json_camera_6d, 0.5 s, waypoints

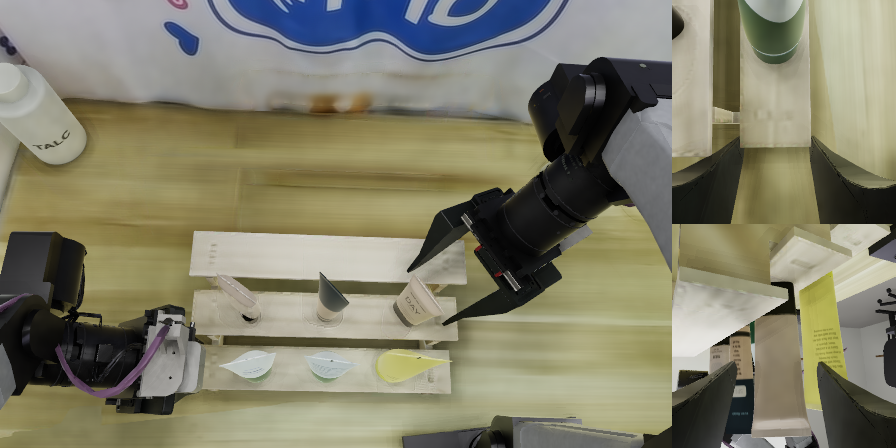R 102 63 518, -47 56 68, 52 80 -30, 59. L -161 160 587, 75 24 61, -2 94 -34, 48. Camera 658, 7 -32 -95
{"right": {"position": [0.102, 0.063, 0.518], "rotation": [0.711, -0.215, 0.670, 0.521, 0.801, -0.296], "gripper": 0.059}, "left": {"position": [-0.161, 0.160, 0.587], "rotation": [0.658, -0.237, -0.715, -0.025, 0.942, -0.335], "gripper": 0.048}}

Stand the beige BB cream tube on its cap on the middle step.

{"right": {"position": [0.136, 0.031, 0.514], "rotation": [0.710, -0.549, 0.442, 0.665, 0.729, -0.163], "gripper": 0.065}, "left": {"position": [-0.161, 0.159, 0.587], "rotation": [0.657, -0.238, -0.716, -0.025, 0.942, -0.336], "gripper": 0.036}}
